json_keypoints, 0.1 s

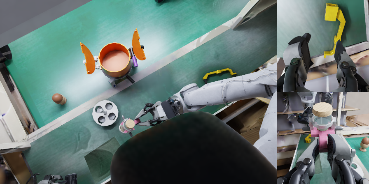R 236 5 255, -3 98 21, 100 3 0, 14. L 128 411 102, 0 -4 -100, -97 25 -1, 38. Camera 192 19 1037, 18 -7 -98, -37 -93 0
{"right": {"points": [239.5, -112.3, 229.8, 219.2, 4.6, 254.6, 253.5, 5.5, 254.6]}, "left": {"points": [128.5, 415.0, 221.7, 100.2, 417.8, 101.7, 155.9, 403.4, 102.0]}}

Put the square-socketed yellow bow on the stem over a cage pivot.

{"right": {"points": [239.5, -112.3, 229.4, 224.7, 4.7, 254.4, 247.9, 5.3, 254.4]}, "left": {"points": [118.0, 429.6, 213.0, 88.3, 430.6, 93.3, 143.3, 414.5, 93.2]}}
